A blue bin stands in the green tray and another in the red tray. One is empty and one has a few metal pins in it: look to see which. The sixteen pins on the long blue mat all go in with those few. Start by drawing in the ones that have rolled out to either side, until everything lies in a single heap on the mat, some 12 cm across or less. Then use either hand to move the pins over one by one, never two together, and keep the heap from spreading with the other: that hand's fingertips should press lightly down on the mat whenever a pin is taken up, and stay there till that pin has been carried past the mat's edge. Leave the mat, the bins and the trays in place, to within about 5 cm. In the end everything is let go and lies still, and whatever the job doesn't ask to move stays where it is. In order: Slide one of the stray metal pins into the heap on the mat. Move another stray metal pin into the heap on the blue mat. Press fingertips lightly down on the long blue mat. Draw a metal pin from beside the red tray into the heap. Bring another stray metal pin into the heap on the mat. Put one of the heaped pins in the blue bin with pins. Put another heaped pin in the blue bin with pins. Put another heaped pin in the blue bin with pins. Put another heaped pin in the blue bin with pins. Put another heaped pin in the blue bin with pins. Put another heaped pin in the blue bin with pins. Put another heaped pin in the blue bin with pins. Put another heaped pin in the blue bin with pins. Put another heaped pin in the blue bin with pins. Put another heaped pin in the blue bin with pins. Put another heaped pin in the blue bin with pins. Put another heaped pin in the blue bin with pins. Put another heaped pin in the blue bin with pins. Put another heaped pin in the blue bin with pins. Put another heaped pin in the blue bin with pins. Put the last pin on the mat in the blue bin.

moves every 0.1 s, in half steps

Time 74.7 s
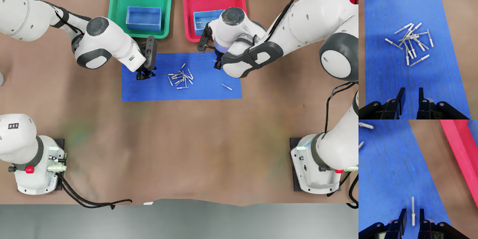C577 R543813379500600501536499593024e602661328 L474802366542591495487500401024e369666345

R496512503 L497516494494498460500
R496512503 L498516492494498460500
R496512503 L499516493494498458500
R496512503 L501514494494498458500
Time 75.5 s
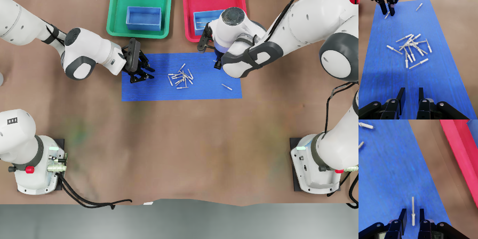C577 R543813379500600501536499593024e602661328 L473807365567573491488500401024e355683358

R496512503 L506494497499498493500
R496512503 L504492500
R496512503 L503492504
R496512503 L503492504
R496512503 L504492502
R496512503 L504492502
R496512503 L504492502
R496512503 L504492502
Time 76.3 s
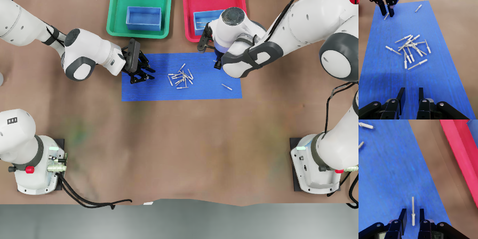C577 R543813379500600501536499593024e602661328 L474807365568573491488499401024e354685359

R496512503 L504492502
R496512503 L502494501
R496512503
R496512503
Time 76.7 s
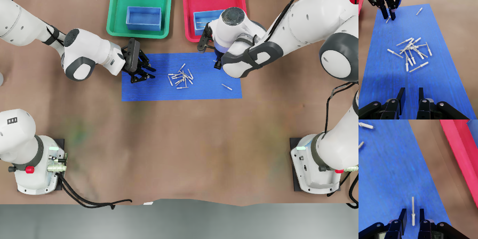C577 R543813379500600501536499593024e602661328 L474806366569572492488501401024e354685359

R496512503
R496512503 L497502496
R496512503 L497502496
R496512503
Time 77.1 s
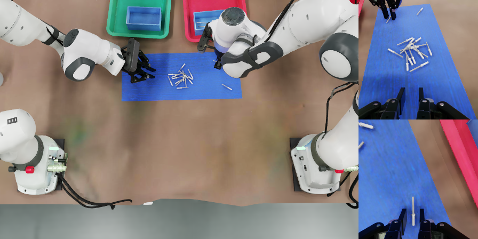C577 R543813379500600501536499593024e602661328 L474806366569571492488500401024e354685359

R496512503
R496512503
R496512503 L499508497
R496512503 L497518496
R496512503 L497522496
R496512503 L499524497
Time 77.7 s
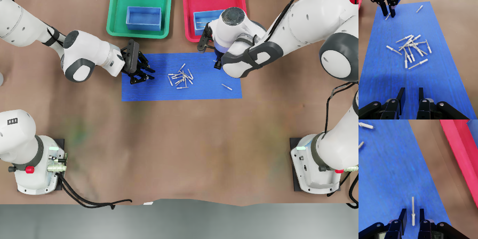C577 R543813379500600501536499593024e602661328 L473808365569572492489500401024e355685359

R496512503 L503516499
R496512503 L504514502
R496512503 L506512506
R496512503 L506514506
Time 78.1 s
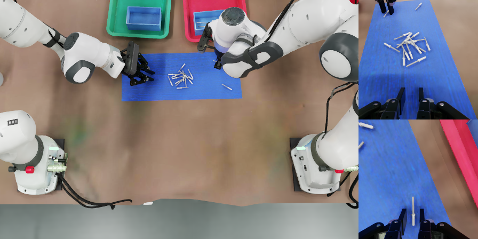C577 R543813379500600501536499593024e602661328 L473810364569572492489499401024e356686360

R496512503 L506514506
R496512503 L508516507
R496512503 L508516507
R496512503 L507512508
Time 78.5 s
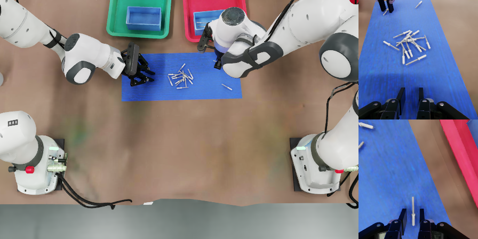C577 R543813379500600501536499593024e602661328 L473811364569572492489499401024e357687360

R496512503 L507510508
R496512503 L505506507
R496512503 L505506507
R496512503 L506506506
R496512503 L506506506
R496512503 L506506506
R496512503 L506506506
R496512503 L506504506
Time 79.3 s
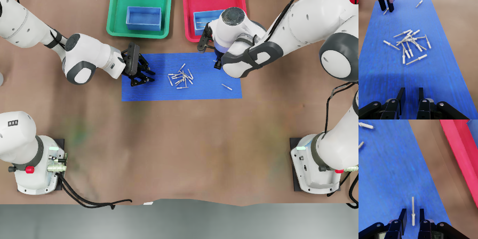C577 R543813379500600501536499593024e602661328 L473812364569572492489499401024e358687361

R496512503 L504504505
R496512503 L503504504
R496512503 L501504503
R496512503 L501504503
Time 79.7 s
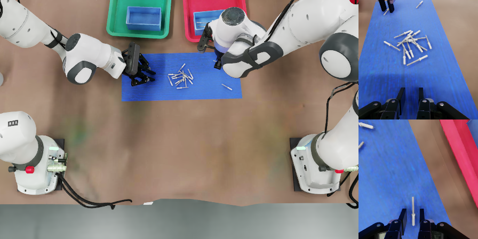C577 R543813379500600501536499593024e602661328 L474812365569572492489499401024e358688361

R496512503 L501504503
R496512503 L501504503
R496512503 L501504503
R496512503 L501504503
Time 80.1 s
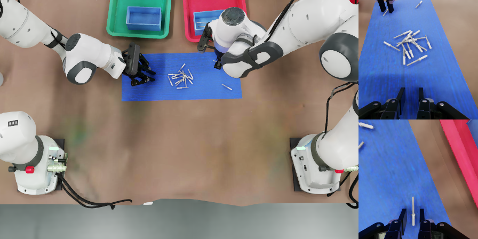C577 R543813379500600501536499593024e602661328 L474812365569572492488500401024e358688361

R496512503 L501504503
R496512503 L501504503
R496512503 L501504503
R496504503 L501504503
R496496503 L501504503
R496496503500502500476 L501504503
R496496503500502500476 L501504503
R497496501500502500479 L501504503
